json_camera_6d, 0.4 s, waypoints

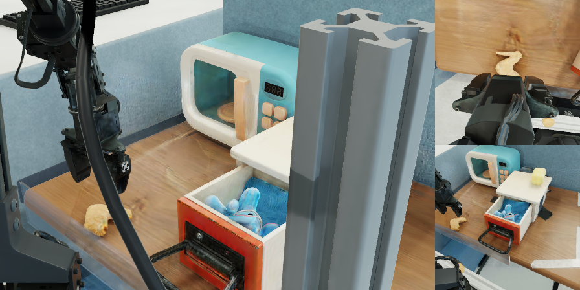R -144 43 645, -1 89 46, 83 26 -49, 49. Camera 403, 0 -88 -47
{"arm": {"position": [-0.144, 0.043, 0.645], "rotation": [0.555, -0.382, 0.739, 0.832, 0.261, -0.489], "gripper": 0.049}}

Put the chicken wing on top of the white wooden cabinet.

{"arm": {"position": [-0.142, 0.078, 0.665], "rotation": [0.553, -0.383, 0.740, 0.833, 0.253, -0.492], "gripper": 0.050}}
